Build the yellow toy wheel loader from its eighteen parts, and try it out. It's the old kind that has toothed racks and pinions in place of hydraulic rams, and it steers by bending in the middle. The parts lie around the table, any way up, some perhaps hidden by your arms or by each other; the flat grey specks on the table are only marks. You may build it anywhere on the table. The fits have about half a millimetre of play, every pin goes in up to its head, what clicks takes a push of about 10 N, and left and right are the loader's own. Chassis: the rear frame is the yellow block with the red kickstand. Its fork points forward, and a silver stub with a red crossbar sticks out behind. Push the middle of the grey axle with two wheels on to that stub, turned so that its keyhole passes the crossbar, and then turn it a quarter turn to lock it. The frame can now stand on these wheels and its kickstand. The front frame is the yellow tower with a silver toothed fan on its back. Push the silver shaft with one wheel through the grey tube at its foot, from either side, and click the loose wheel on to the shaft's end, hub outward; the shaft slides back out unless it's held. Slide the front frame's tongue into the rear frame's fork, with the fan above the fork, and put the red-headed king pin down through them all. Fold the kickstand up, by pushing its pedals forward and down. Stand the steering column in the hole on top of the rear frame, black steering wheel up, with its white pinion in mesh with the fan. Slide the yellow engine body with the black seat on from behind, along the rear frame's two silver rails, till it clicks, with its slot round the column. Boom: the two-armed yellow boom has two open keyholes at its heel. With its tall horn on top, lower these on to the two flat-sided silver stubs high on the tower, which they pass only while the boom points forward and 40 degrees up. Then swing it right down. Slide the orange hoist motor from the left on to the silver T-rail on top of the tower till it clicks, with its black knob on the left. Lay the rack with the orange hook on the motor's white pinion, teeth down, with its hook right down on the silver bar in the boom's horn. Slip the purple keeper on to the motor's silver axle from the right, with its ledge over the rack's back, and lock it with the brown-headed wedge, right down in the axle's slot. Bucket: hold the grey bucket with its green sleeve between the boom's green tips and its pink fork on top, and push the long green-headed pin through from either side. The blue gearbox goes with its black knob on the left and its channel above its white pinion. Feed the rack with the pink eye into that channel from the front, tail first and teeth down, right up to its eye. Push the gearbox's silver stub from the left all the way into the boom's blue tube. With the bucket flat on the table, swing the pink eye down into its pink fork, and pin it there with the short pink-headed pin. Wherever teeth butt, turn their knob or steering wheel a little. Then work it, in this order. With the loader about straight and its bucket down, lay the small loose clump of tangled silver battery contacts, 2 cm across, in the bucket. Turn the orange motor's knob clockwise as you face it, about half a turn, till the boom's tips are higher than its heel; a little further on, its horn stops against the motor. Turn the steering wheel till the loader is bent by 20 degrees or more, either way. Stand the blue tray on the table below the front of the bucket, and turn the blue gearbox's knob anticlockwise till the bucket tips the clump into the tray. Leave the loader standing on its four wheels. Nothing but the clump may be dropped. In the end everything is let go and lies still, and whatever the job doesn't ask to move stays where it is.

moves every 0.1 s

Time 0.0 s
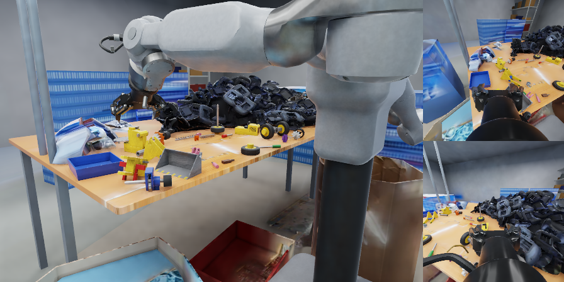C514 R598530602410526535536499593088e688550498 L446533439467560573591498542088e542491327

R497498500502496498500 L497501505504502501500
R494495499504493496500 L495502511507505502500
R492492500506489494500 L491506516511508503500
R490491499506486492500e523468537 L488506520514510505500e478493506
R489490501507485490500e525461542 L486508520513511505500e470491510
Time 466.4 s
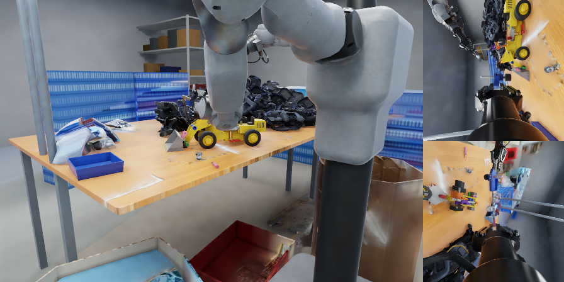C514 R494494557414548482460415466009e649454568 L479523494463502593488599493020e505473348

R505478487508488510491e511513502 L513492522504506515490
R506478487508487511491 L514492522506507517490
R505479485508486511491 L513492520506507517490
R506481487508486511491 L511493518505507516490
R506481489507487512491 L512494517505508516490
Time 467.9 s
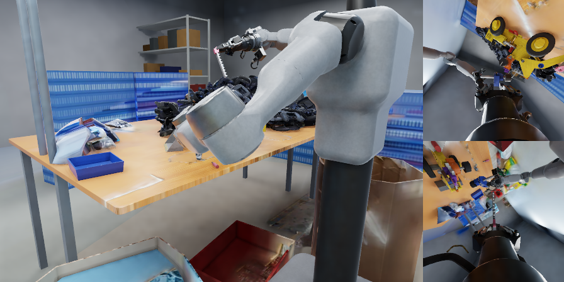C514 R504476536428518433549445433009e646463570 L507519518528472592422549539020e506524363

R504501492509487511491 L513497515504509516490e493517525
R503501493508487511491 L512496515504508516490
R503505494508487511491 L513496516504508517490
R502504494508488510491 L514497515504508516490
R501502497504492506491 L508497511502505510490
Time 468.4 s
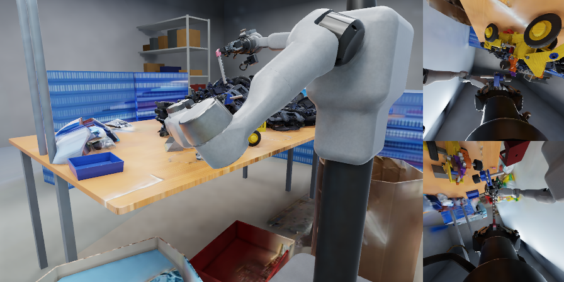C514 R506478532442518420572465440009e637462571 L514519525548477584419524553020e502530374

R501504497505491507491 L502497505501502503490
R502508497507489510491 L500498502
R500505498504493507491
R500504501501497503491 L500498501
R501504500 L500498501
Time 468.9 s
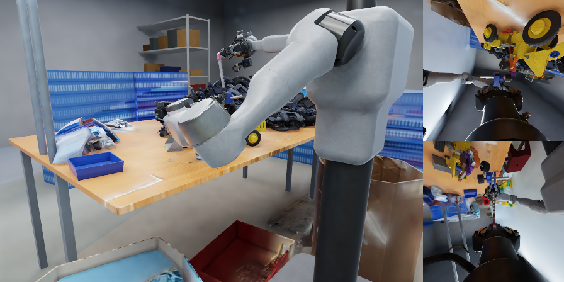C514 R507482531450518415581476447009e631463571 L515519525550478584419522554020e501530376

R500506499501499501491 L500498501
R501506498 L500498501
R501507497501498501491 L500498501
R502507497 L500498501
R501504499e499507501
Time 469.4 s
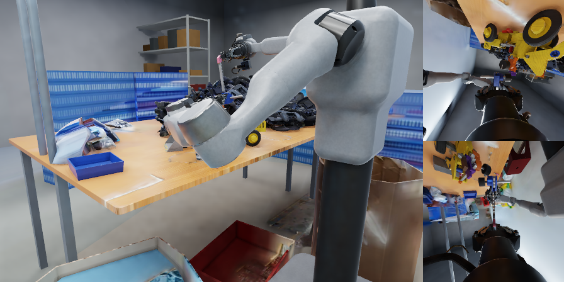C514 R507485530452519415583478448009e630464571 L515519525550478584419522554020e501530376

Re501506501
hold
R500498500
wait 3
R502497499501501501491
R505496498502503502491
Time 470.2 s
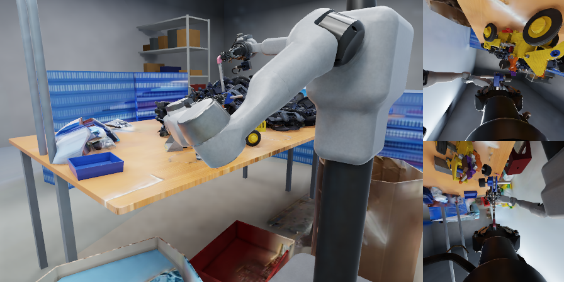C514 R508485530450520416582479447009e631466571 L515519525550477584419522554020e501530376

R504496497
R503497496
R500499498
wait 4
R500498499
R501498499
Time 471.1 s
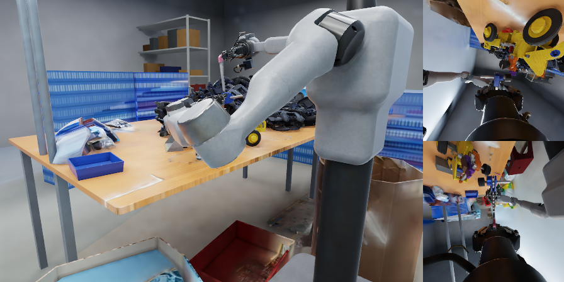C514 R509484529449520416582481446009e634465572 L515519525550477584419522554020e501530376

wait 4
R501501501
R501502502
R501504501
R501506500
R501507500
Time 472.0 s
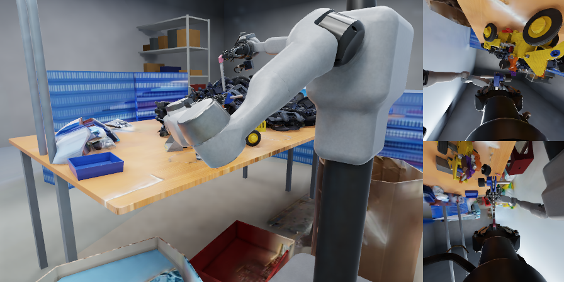C514 R509485529449520416582481446009e634466572 L515519525550477584419522554020e501530376

R501507499
R500506498
R499505497
R500505498
R501506498
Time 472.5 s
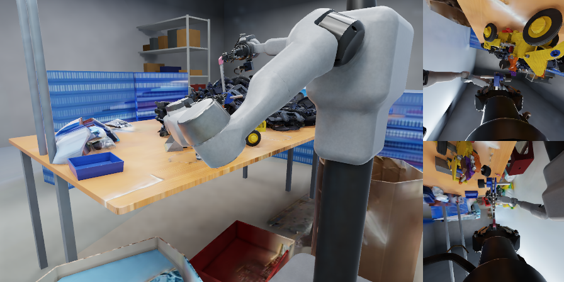C514 R509486529449520416582481446009e634466572 L515519525550477584419522554020e501530376

R500506499
R500504500
R500503500
R500502500
R500502500
R500502500
R500502500
R500502500
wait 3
R501504500
R501508499
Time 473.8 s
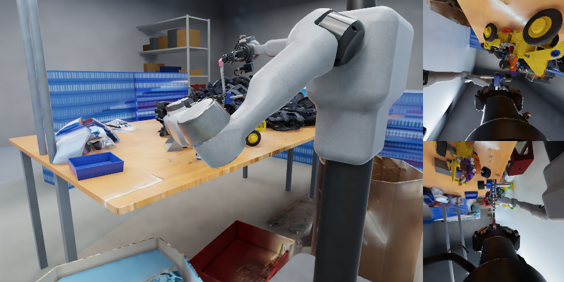C514 R509488528449520416582481446009e634467572 L515519525550477584419522554020e501530376

R501510499
R501509499
R502509499
R502510499
R502512498501499499491
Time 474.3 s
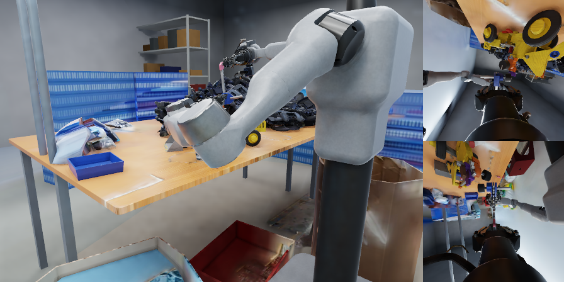C514 R509492528449519416582481446009e635468572 L514519526550478584419522554020e501530376

R502514498 L500498499
R502513498 L500498499
R502512498
R502513498
R502513498501500498491
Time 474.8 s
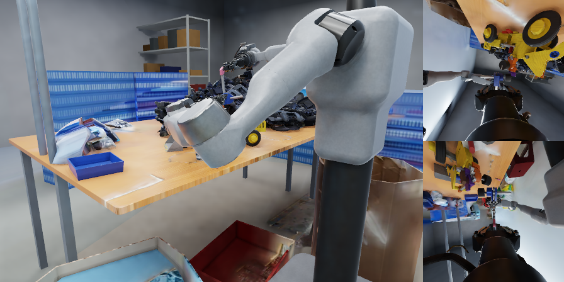C514 R510496527449520416582482446009e635470572 L514519525550478584419522554020e501530376

R503514499501500497491 L500498500
R504516499501499496491 L500497500
R503514500
R502513499
R502513499499500500491
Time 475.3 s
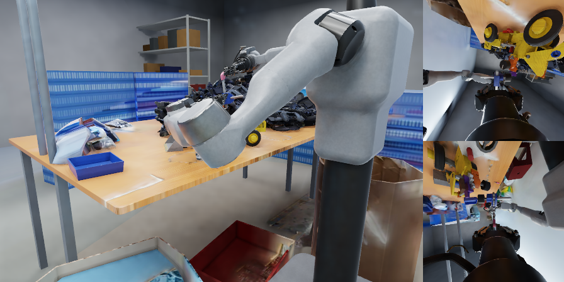C514 R511502526451522416582480447009e635471572 L515519525550477584419522554020e501530376

R502513499e503511501
R502513499
R502511499
R502511499501500499491
R502511499
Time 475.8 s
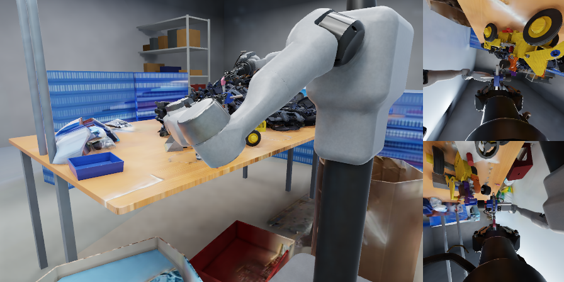C514 R511506526450521416582480447009e635474573 L515519525550477584419522554020e501530376

R503513499
R502513499
R502513499
R502513499
R502512499
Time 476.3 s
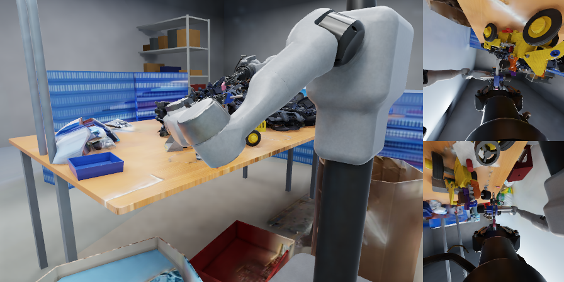C514 R512511525451522416582479447009e635475573 L514519525550477584419522554020e501530376

R502511499
R502508499
R502509499
R502509500
R502510499
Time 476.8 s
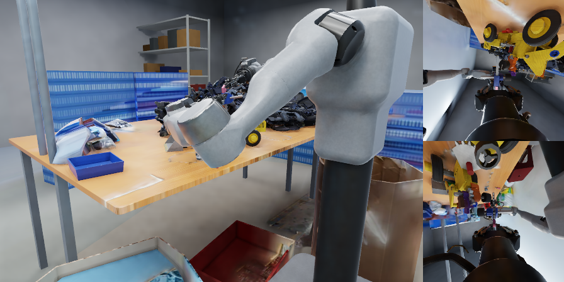C514 R512514525450521416582480446009e635476573 L514519525550478584419522554020e501530376

R502509499
R502508499
R502508499
R502508499
R502508499
R502508499
R502508499
R502508499
R502506501501500498517
R502504502501500498517
R502502501501500499514
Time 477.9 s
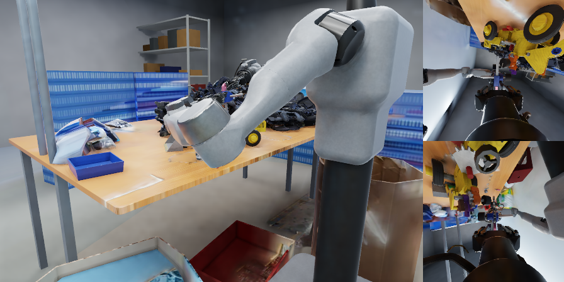C514 R512516525451523416582479446023e635476573 L514517525550476583419522554020e501530376

R501498501 L501506501
R500498501 L501506501
L500505500
L500505500
L500505500
L500505500
L500505500
L499504500
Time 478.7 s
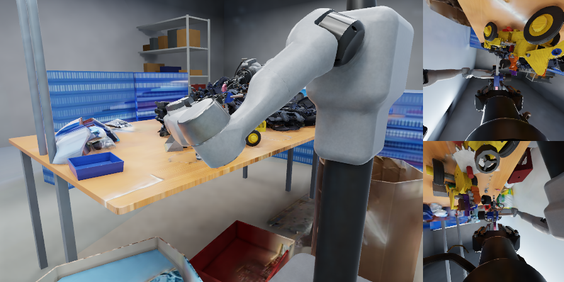C514 R513515525450523416582479446024e635476573 L515518525550477583419522554020e501530376

L499503500
hold
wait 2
R502499503
R504498507
R509495517
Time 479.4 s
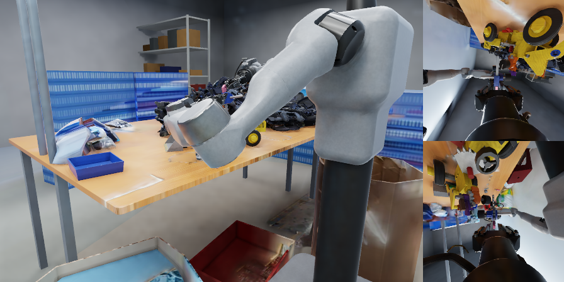C514 R514514527451523416582479447024e636476573 L515519525550477584419522554020e501530376

R512493524
R501489529503504498500 L493496497500497498490
R490487530507507496500 L487492493500494496490
R478492527507508496500 L481485488500491494490
R471501522506508497500 L479482485499490492490
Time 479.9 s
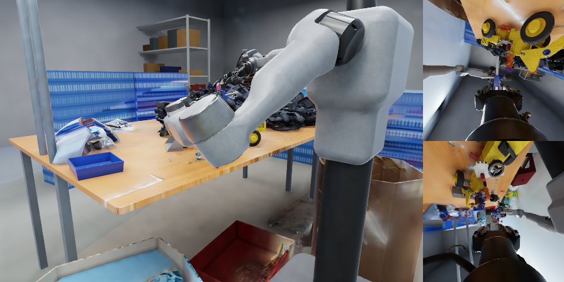C514 R510510540445532423576480438024e636472572 L508516523539475588416529546020e503527370

R475506515505506497500 L483485486499492493490
R476509514504505497475 L487487486497492493490
R473516515503506497475e481507500 L487488486496491491490
R475518514502506497484e483509500 L490487486497493492490
R476520513502506498500 L493490486496494492490
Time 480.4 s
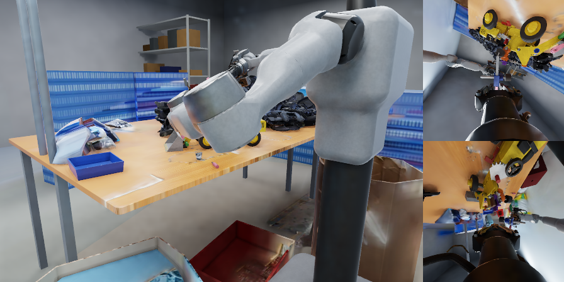C514 R497516547440539431568480429000e627473572 L500510516522477595416545530020e505516358

R475522512502506498500 L492491486495494491490
R476525511502506497500 L494491486494494492490
R477528511502506497500 L494492485492493491490
R477529511501506497500 L495492484491493489490
R486522507500504498500 L500494489494496493490
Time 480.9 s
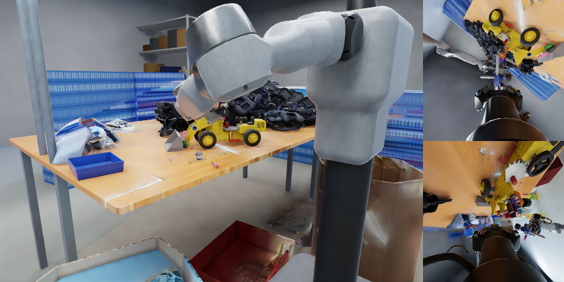C514 R486527552435544438560480423000e618476571 L494507509506487599423562513020e506495348

R486522507500504498500 L501497490493497493490
R482527509501505498500 L497498487490495489490
R487523505501504498500 L500497491492497493490
R488523506500504497500 L502500492492497494490
R483527507500505497500 L498502489490495490490
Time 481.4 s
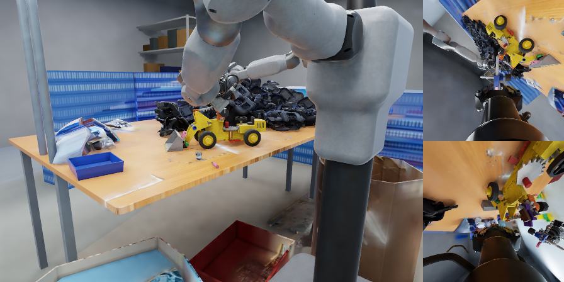C514 R478538555432547443554479418000e612480570 L492507504497501600434575497020e507468348

R487525504500504498500 L501502491491497494490e506446509
R489525504500504498500 L502502493491498494490e509455509
R485528507501505497500 L500504492489497491490
R487526502500504497500 L501502494492497494490
R487527502500505497500e488517494 L500503494491497494490
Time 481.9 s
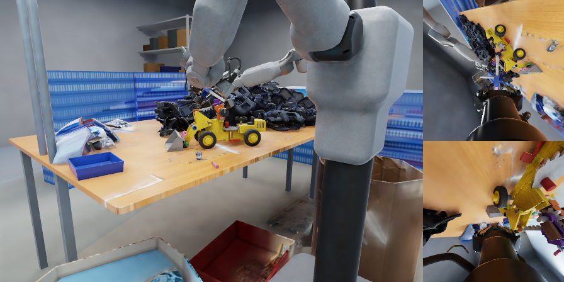C514 R472549556430549448548477415000e605485567 L491509500493517598444581482020e511448351

R484531503500506496500e486519493 L499507492487496491490
R488523498499504497500 L499501495491498495490
R488515495 L501501497491498495490
R485514495500503499500 L499508495487496492490
R489511493 L499509497485496492490
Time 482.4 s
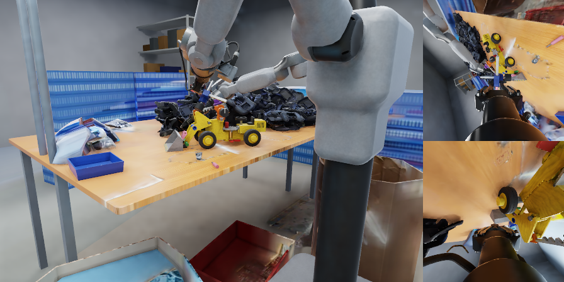C514 R464559555429553453541476412000e598491564 L490515496490543590461581457020e517436354

R498505497 L499510498485496492490
R501501503 L498512499484496492490
L497514501484495493490
L496515503484495494490
L497517504483496493490
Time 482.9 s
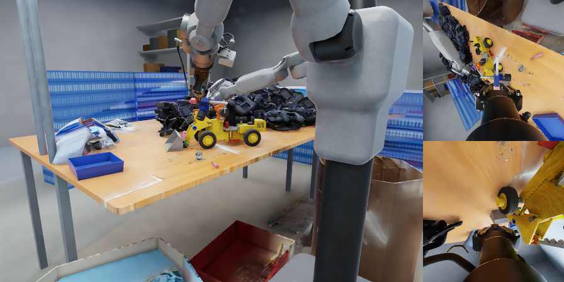C514 R464560555429553453540475412000e598492564 L489524495491569572478569431020e516425366

L496519506483495494490
L495520508483494495490
L496521509483494496490
L495521511483494496490
L495522512483493497490
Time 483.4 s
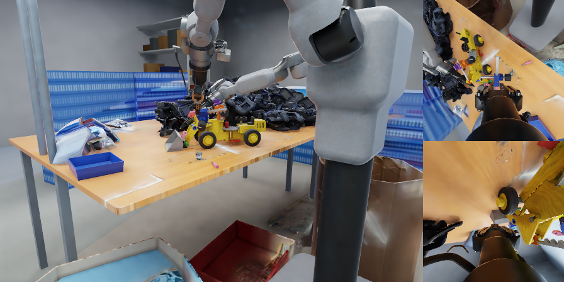C514 R464560555429553453540475412000e598492564 L487536498492589546494545411020e513415393

L494522514483492498490
L495522517483492498490
L494521518484491499490
L494519520485490500490
L495517519486490501490
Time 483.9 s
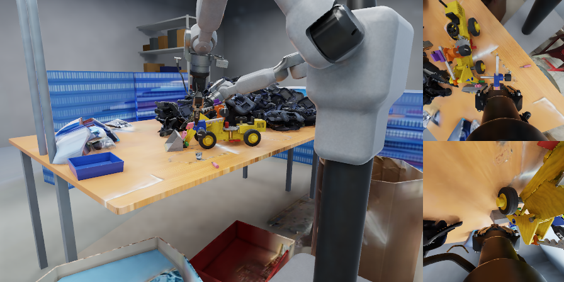C514 R464560555429553453540475412000e598492564 L485547504489598515512517402020e512414425

L496510515491494501490e492514530
L497506514492494502490e490516524
L497505513491492502490
L500505515492493502490
L497502513496496501490e491514513
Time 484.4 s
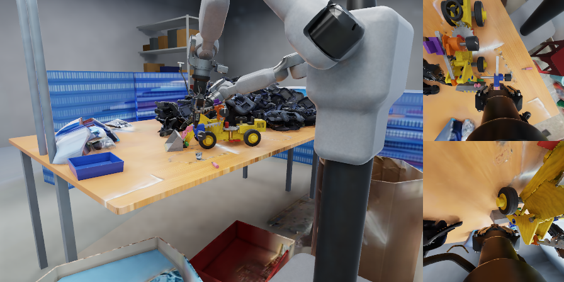C514 R464560555429553453540475412000e598492564 L483551509485599498524502403020e511420440

L497500511e485515501
L499500511500499500490
L500500509
L499499509499499500490e491511501
L498499508e488513500
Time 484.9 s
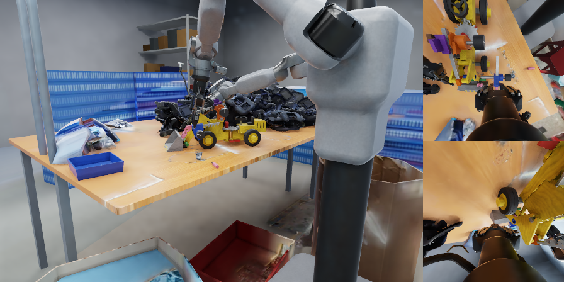C514 R464560555429553453540475412000e598492564 L482551513484599495525500403020e506425442

L500500508
L500499504
hold
hold
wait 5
R495503498500500498500
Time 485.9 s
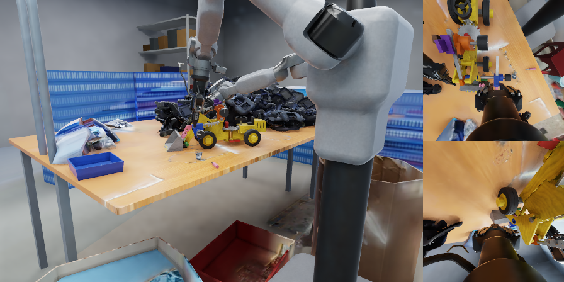C514 R464560555429553453540475412000e597492564 L482551515485599496525500403020e505427442

R491506496501500497500
R493504496
R495505499501500498500
R495506501
R493505497501500498500
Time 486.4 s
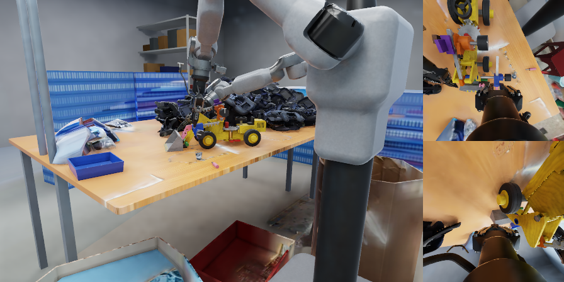C514 R460562554431556454539475411000e593492561 L482551515485599496525500403020e505427442

R497504499
R497503499
R496504499
R495505497
R496505497
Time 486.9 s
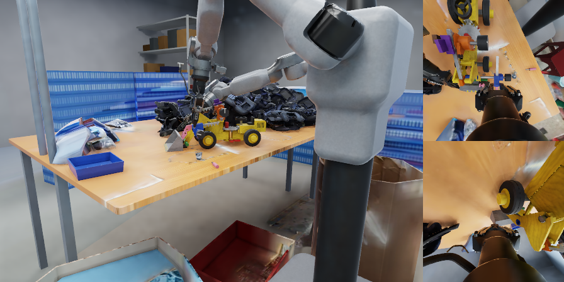C514 R458564552432556454539474411000e590493560 L482551515485599496525500403020e505427442

R497503499
R499502500
hold
hold
L499498502501501501490
L498497504502502501490
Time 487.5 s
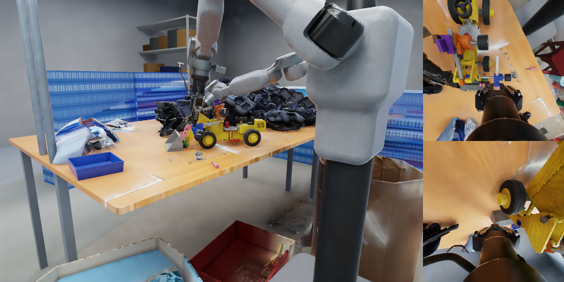C514 R458564552432557454538475411000e590493559 L481551515484599497525501403020e505427442

L499497502
Le495503494
Le495503495
L503501500
L502502500
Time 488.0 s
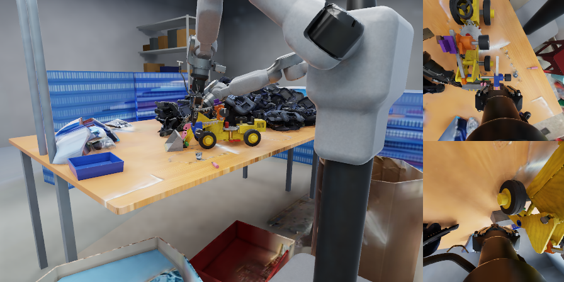C514 R458565552432557454538475411000e590493559 L481550516483599498524502403020e503427440

L502501499
L501501499
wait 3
L502502500500501499490
L503503500500501498490
L502502500
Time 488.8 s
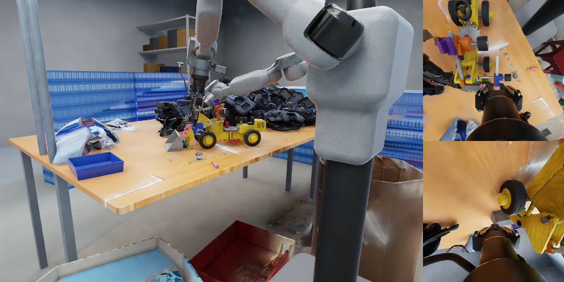C514 R458565552432557454538475411000e590493559 L482551515485599498523502403020e503428440

Le495504497
Le496504497
hold
L499500504
L498500507
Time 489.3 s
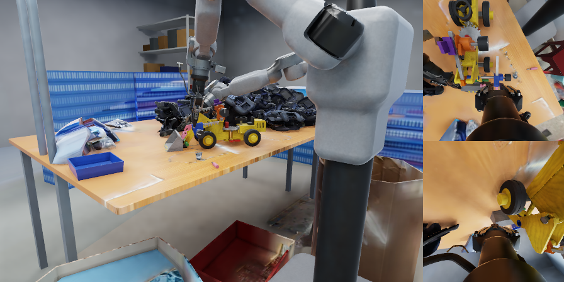C514 R458565552432557454538475411000e590493559 L482551516485599498523502403020e501429440

L498500507
L499500507e494508500
L499500507e492510500
L500500507
L499500507
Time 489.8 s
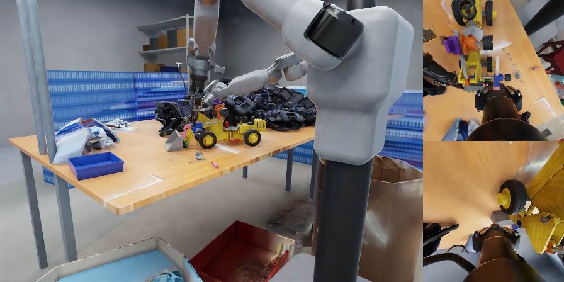C514 R458565552432557454538475411000e590493559 L481551519485599498523501403020e500432441

L499500508
L499500507
L499500507e494508500
L499500507e493510500
L500500507
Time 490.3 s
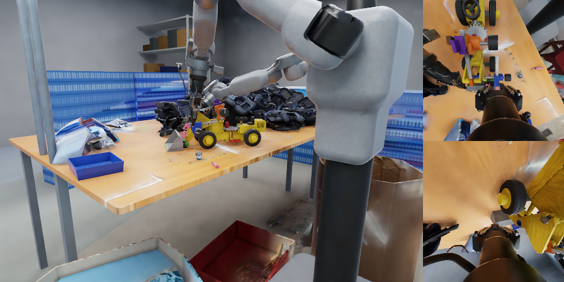C514 R458565552432557454538475411000e590493559 L480551522485599498523501403020e498435442

L500500507
L499500507
L499500507
L499500507e495509501
L499500508e494510501
